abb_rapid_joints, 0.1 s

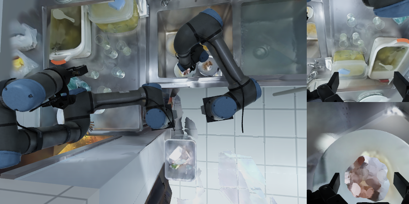R joints -67 -162 -112 -16 118 -121, 368 -36 36, -45 32 -83, 65 75 -6, 88. L joints 0 -142 58 2 -63 89, 253 413 955, 45 12 -88, 0 99 14, 88. Camera 13 -7 1575, 8 19 -98, -16 -97 -20
T_ROB_R: MoveAbsJ [-66.8,-161.8,-111.7,-15.9,118.4,-120.9], vmax, fine, tool0;
T_ROB_R: g_MoveTo 87.6;
T_ROB_L: MoveAbsJ [0.2,-142.2,58.4,1.6,-63.2,89.3], vmax, fine, tool0;
T_ROB_L: g_MoveTo 87.6;

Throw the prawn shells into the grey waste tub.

T_ROB_R: MoveAbsJ [-66.1,-163.2,-111.1,-15.3,118.5,-122.0], vmax, fine, tool0;
